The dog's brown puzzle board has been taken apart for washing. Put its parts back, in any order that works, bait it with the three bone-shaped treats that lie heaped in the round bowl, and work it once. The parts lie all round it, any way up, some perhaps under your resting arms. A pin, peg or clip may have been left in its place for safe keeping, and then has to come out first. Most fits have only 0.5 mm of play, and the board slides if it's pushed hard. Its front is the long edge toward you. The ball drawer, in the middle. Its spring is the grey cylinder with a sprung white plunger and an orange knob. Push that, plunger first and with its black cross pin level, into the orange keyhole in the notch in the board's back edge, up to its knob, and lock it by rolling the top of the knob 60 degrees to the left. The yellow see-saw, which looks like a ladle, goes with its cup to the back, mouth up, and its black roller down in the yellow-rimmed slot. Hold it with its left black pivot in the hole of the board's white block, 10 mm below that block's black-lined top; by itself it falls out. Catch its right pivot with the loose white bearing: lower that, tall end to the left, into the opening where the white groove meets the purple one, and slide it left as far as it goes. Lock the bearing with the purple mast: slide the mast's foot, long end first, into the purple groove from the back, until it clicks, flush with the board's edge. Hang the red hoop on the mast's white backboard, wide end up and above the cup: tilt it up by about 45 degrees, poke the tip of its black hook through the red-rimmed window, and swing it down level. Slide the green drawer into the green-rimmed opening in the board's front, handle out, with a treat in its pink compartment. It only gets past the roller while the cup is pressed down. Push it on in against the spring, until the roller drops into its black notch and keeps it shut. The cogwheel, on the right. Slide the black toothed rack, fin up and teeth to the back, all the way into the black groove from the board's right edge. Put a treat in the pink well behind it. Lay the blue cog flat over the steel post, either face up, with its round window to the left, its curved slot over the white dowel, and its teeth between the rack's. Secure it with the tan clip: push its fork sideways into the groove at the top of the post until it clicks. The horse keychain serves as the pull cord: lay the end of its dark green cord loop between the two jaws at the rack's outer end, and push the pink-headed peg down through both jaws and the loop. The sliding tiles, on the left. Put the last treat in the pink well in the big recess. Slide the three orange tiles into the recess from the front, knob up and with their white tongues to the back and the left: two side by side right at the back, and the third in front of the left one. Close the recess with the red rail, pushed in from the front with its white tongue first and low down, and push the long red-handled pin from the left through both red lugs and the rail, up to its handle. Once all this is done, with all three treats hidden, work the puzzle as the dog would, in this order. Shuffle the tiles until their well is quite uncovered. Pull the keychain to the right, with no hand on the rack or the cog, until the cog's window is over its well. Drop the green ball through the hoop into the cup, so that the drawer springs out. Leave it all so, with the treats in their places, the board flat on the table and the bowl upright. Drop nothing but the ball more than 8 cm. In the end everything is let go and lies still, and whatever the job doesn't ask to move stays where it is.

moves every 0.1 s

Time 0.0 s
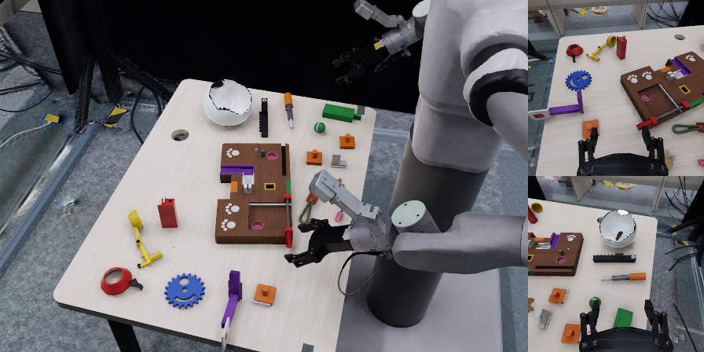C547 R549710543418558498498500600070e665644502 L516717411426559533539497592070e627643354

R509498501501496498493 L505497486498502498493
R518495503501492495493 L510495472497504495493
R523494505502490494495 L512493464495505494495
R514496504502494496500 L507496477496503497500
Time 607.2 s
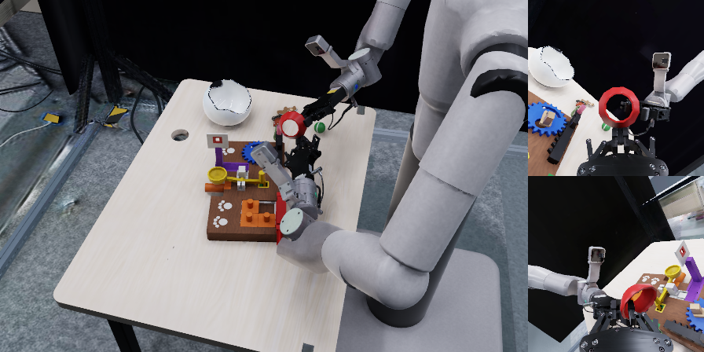C547 R523702483436504424439557555018e591633566 L523712482504498600574432496008e547664361

R497500496
R497499496
R497499497
R496499496
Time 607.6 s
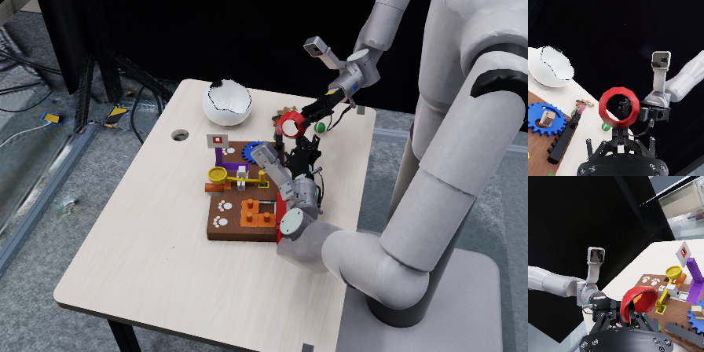C547 R522702482435504424439557555018e591633566 L523712482504498600574432496008e547664361

R497500497
R499500498
hold
hold
hold
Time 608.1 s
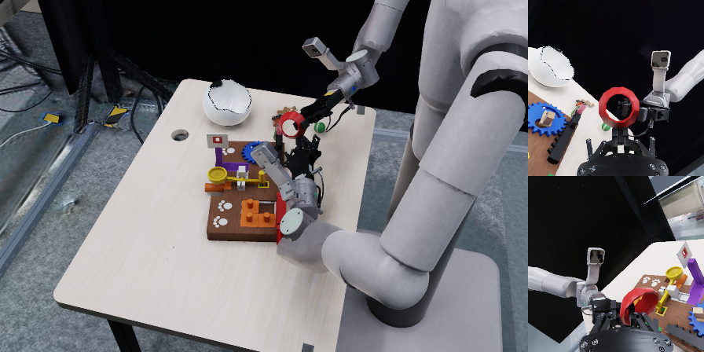C547 R521702482435504424439557555018e590633565 L523712482504498600574432496008e547664361

R500499500499500500483
R500500500499500500483
R500500500500500500491
R500501500500500500495
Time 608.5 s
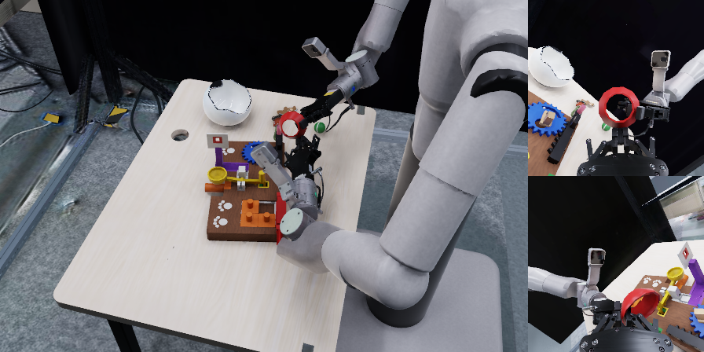C547 R521702481436504423439557554007e590634565 L523712482504498600574433496008e547664361

R501501501500500500495
R501500501500500500495
R501500501
R501500500
hold
R500500501
R500500501 L500500500500500500514
L500500500500500500510
L500500500500500500508
hold
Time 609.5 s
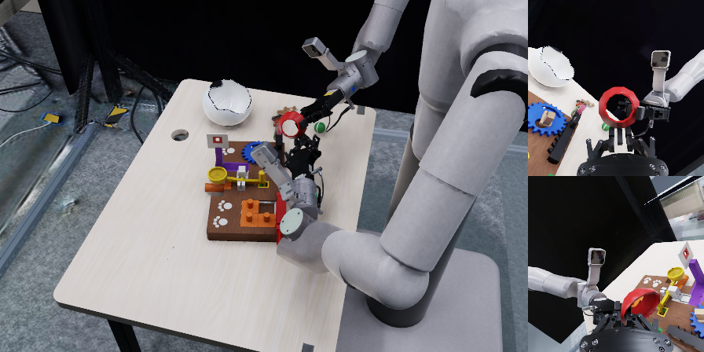C547 R521702481436504423438557554007e590634565 L523712482504498600574433496017e547663360

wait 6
L500500485
L499500470
L498502474
R501500500 L492499476497501502500
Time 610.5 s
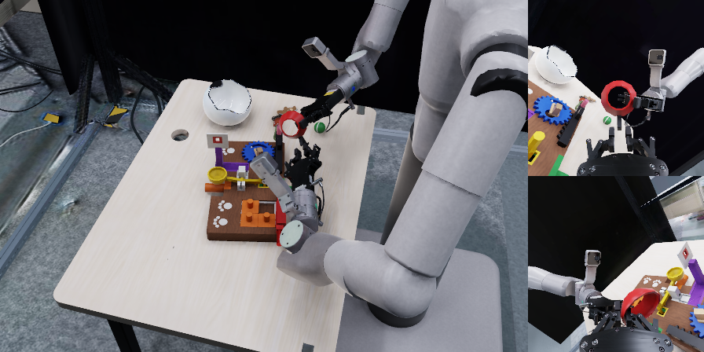C547 R521702482436504423439557554007e590633565 L523712474504499600574433496017e547661355

R501500501 L487495472494503505500
L486496476494502505500
R502500501 L480492489492503507500
R502500501 L476490496488506509500
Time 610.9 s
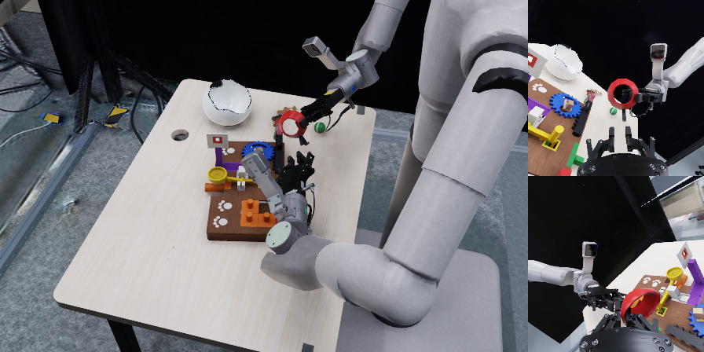C547 R521702482436504423439557554006e590633566 L517711467509511599579438500017e544654350

R500500503503499502495 L467485497487506512500
R499499505507498504495 L467486497486506512500e484483496
R489496501511496507495 L468487497486506512500e484485499
R480495495514495508495 L466485497487506512500
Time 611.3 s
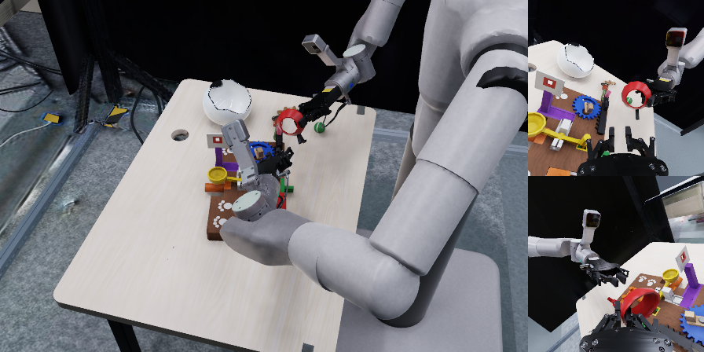C547 R519703483438510422433547558006e589631566 L505707466515533593588452503017e537647349

R475493490515494509495 L466486497487506512500
R476493488514494510495 L467487498486506512500
R476494489514494510495 L468489498486506512500
R476496489514494509495 L468489499487506512500
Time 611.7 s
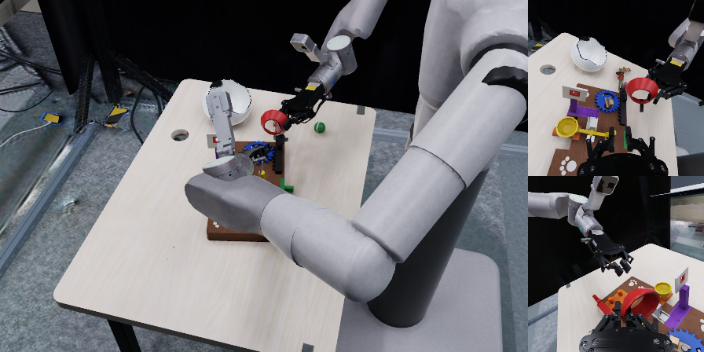C547 R510702480443519420424525560006e583627566 L493704464516553583595468503017e529641352

R475495489515494509495e488495497 L468491498486506511500
R476496489515494509495e488496497 L468493498486506511500
R475494489514494510495 L467493499486507511500
R476495488514494510495 L468494498486507511500
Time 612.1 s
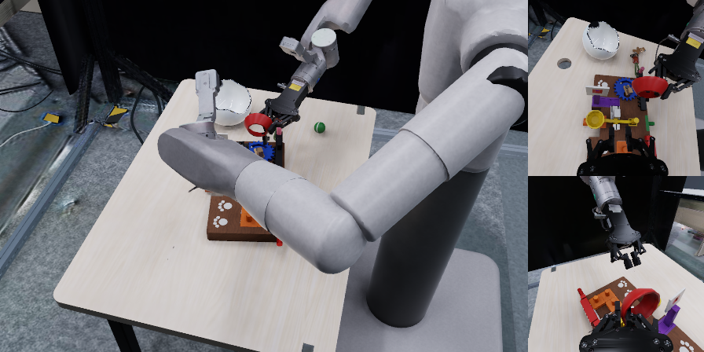C547 R501702477446530421418503557006e578625565 L481702463513572569598483499017e521635359

R475494489514494510495 L468494499486506511500e482488522
R476494489514494509495 L468496498486506511500e483488523
R475495489515494509495 L469497500487506511500
R475495488515494509495 L468498498486506511500
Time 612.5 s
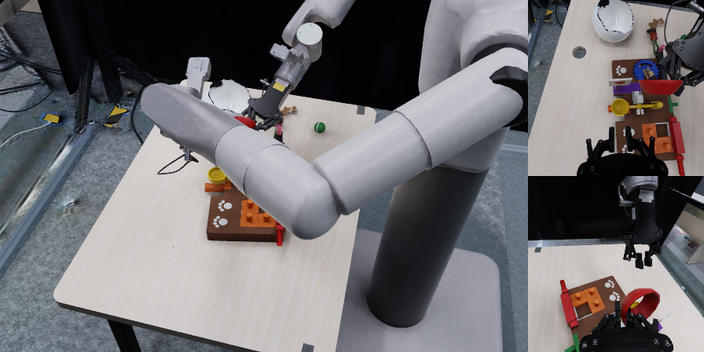C547 R493701474448539424415484550006e572622563 L470701462507584554600496493017e514630367

R476495488515494509495 L469499498486506511500
R476495489515493510495e483496490 L468499498486506511500
R476500489515493510495e483499488 L469500497486506511500
R477504489513495508495 L472500498487506510500
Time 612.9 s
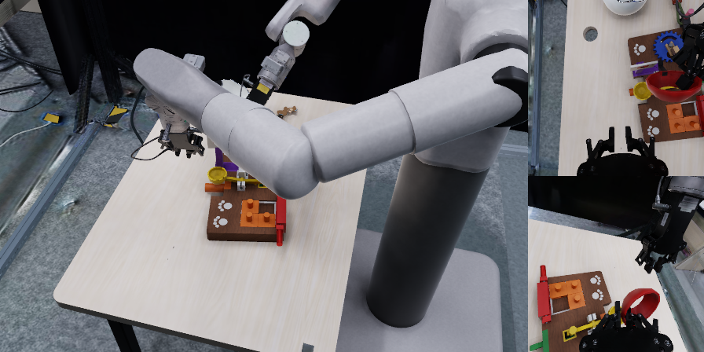C547 R484701471449549430415463537006e565620559 L457702460497593536598509484017e509624378

R486503490508496505495 L482500499491504506500
R492506493504497504495 L488500500494502504500
R495513497503498502495 L489501498495502504500
R498515496502499501495 L490501499496502504500
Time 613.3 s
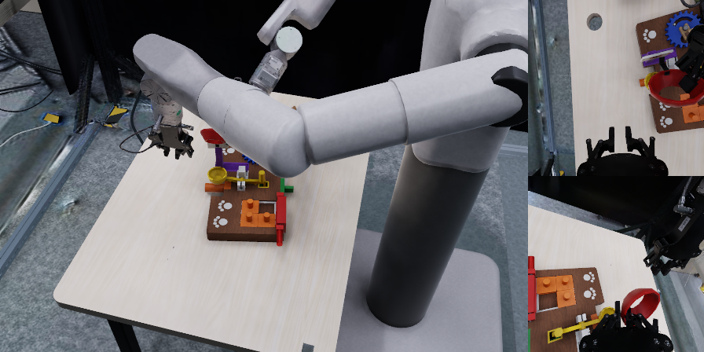C547 R479705469448553433416455530006e560621555 L451702460491596525596515477017e507621385

R499512495502499501495 L492501499496502503500
R500510496 L494500499497501502500
R500508497501499501495 L495500499498501501500
R500507497 L495500499498501501500
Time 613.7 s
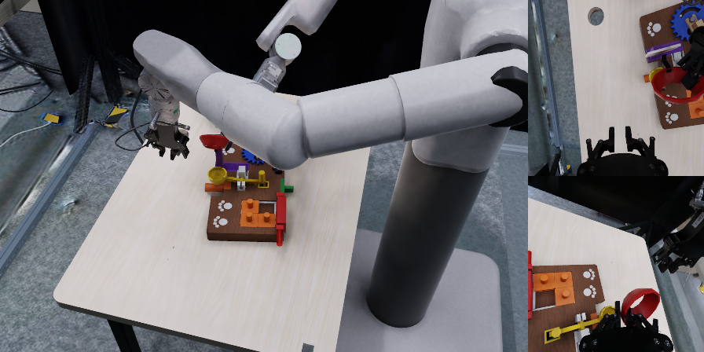C547 R478708469448553433416454529006e559622553 L449702460488597522595517475017e507620387

R500506496501499501495 L496501499498501502500
R500506497 L496500500
R500506497501499500495 L496500499498500501500
R500505497 L496500499
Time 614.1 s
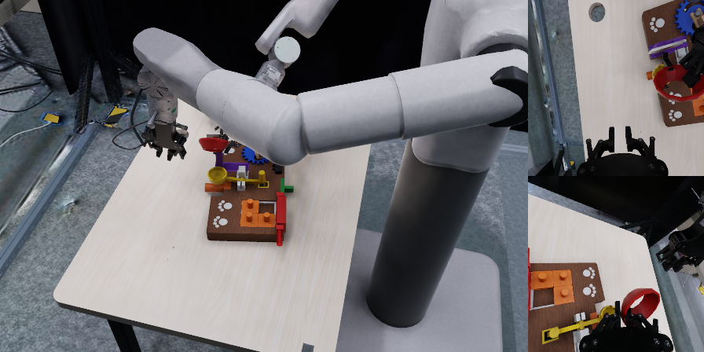C547 R477710469448554434416453528006e558623552 L447702459487597520595518474017e507620389

R501503497
R502502497
R502502497
R502501497
R502501498
R501501498
R501501498
R502501498
R502500497
R502500497
R502500497
R502501498
R501501498
R501501498
R500500500501503499495
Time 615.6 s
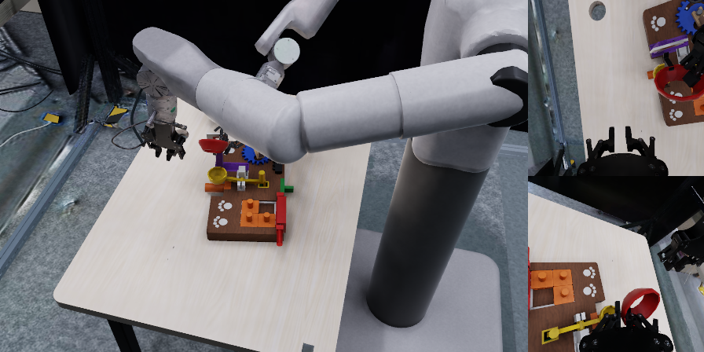C547 R477711469447555435416453528006e558624552 L447703459487597519595518474017e507620390

R500499502502506497495
R500497502501506497495
R498495502501505498495
R499497502
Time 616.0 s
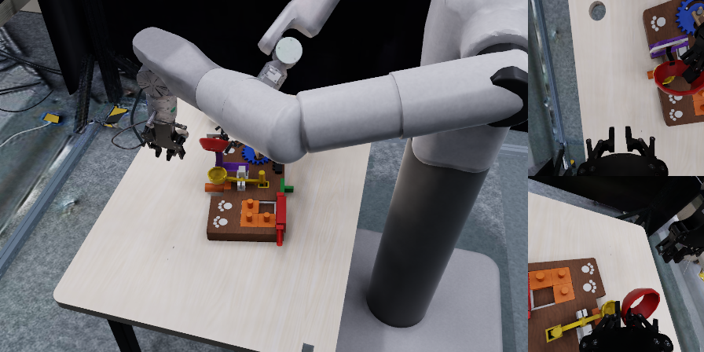C547 R478711470445558440417456534006e559623553 L447703459487597519595518474017e507620390

R499497501
R498498501
R498498500
R498498499
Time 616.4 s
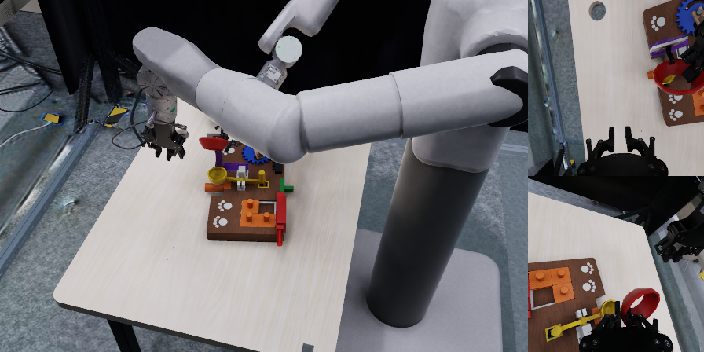C547 R477710470445558440417456534006e559622553 L447703459487597519595518474017e507620390

R498498499
R498498499
R498498500
R497498500501499500495
R498499500
hold
R501500500500498500495
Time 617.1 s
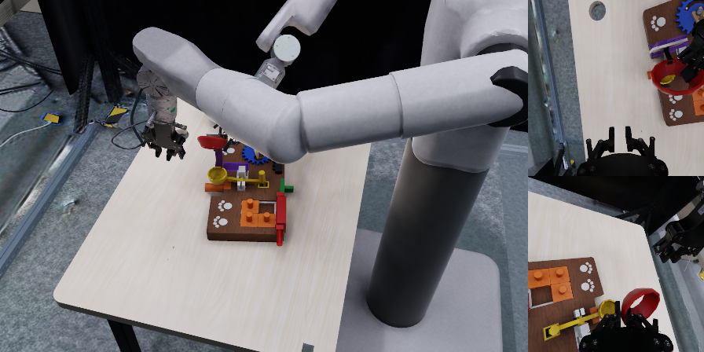C547 R477710471446559440416456533006e558622553 L447703459487597519595518474017e507620390

R502500500
R502499501501497501495
R502499501501497500495
R501500502501497500495
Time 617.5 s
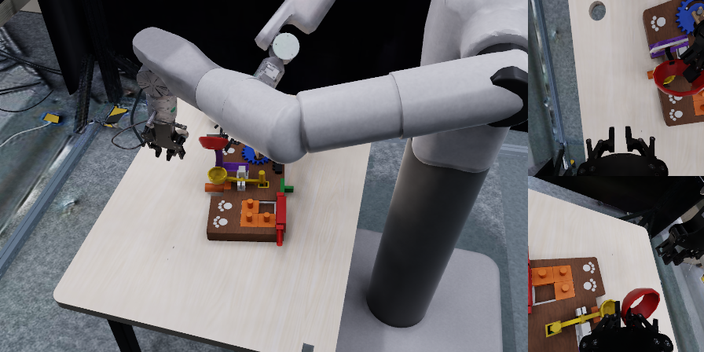C547 R477710471448559439415456529006e558621553 L447703459487597519595518474017e507620390

R501500502
hold
hold
hold
R501500501500499500495
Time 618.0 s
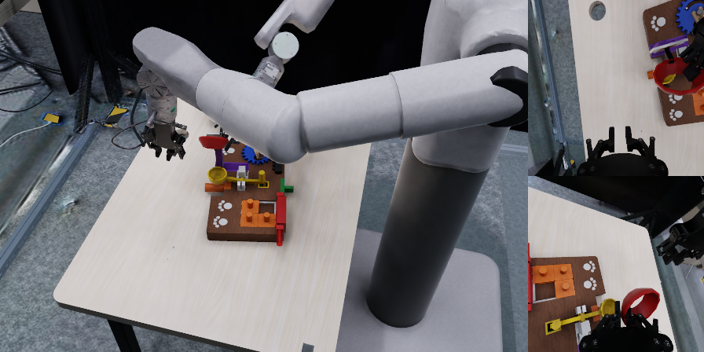C547 R478710471449560438415456528006e558621553 L447703459487597519595518474017e507620390

R502500503501497500495
R502500504501497500495
R501500505501497500495
R501503503507498500495
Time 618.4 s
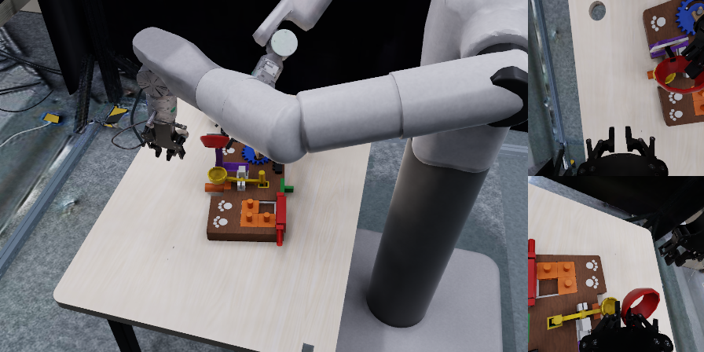C547 R478710472451560437414455524006e558620553 L447703459487597519595518474017e507620390

R500505502512499500495
R501505497516499500495
R500506496518499499495
R501506494519499499495
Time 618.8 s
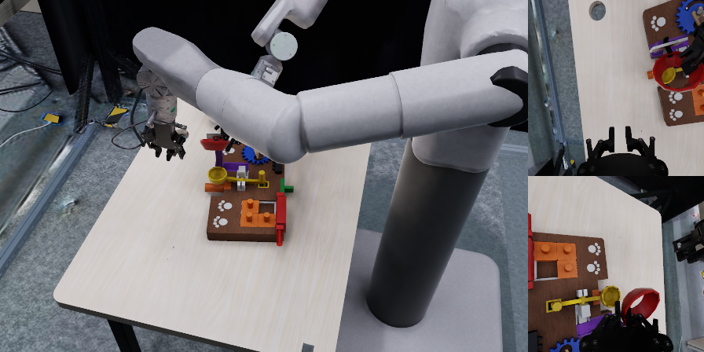C547 R478713473452575454413452513006e553616550 L447703459487597519595518474017e507620390

R501506495519499500495e485495483
R501506495518499500495e485497481
R501507495518499499495
R501507496519499499495
